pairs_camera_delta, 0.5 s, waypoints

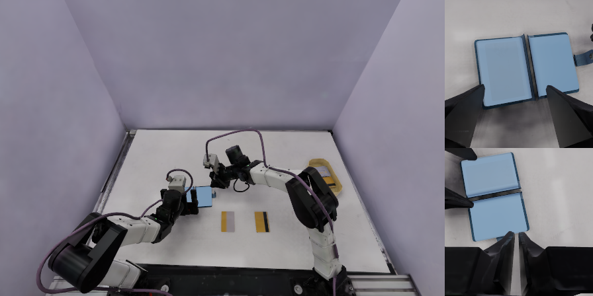R -43 153 926, -81 28 52, 15 -75 65, 5. L -154 226 909, 17 -27 95, 98 -2 -18, 90. Camera 857, -1 -66 -75

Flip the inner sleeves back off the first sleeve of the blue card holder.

R: position x=-11 y=+4 z=+24 rotation rx=-2.1 ry=-4.8 rz=-8.0 grip=-1 | L: position x=-16 y=-10 z=-8 rotation rx=+1.5 ry=-3.6 rz=-4.9 grip=+1
